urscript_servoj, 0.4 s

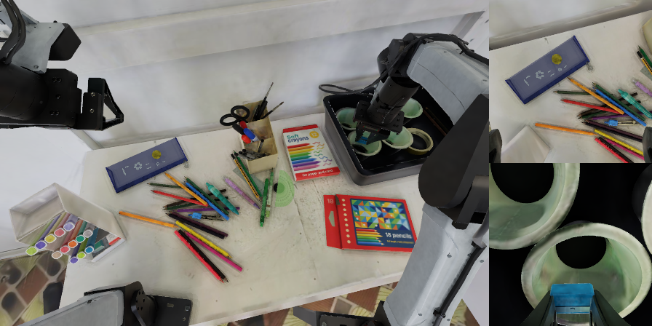R joints -4 130 115 -75 0 15, 441 -260 84, 1 1 -100, -32 -95 -1, 26. L joints 14 76 99 -85 6 10, 271 280 321, 48 1 -88, 3 -100 0, 98. Camera 58 -1 567, 51 9 -86, 10 -99 -4
servoj([-0.0694, 2.2615, 2.0045, -1.3057, -0.0083, 0.2597]) # right
rq_move(189) # right
servoj([0.2366, 1.3341, 1.7333, -1.4777, 0.0994, 0.1815]) # left
rq_move(0) # left

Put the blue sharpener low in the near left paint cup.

servoj([-0.0795, 2.2607, 1.9077, -1.2079, -0.0036, 0.2603]) # right
rq_move(255) # right
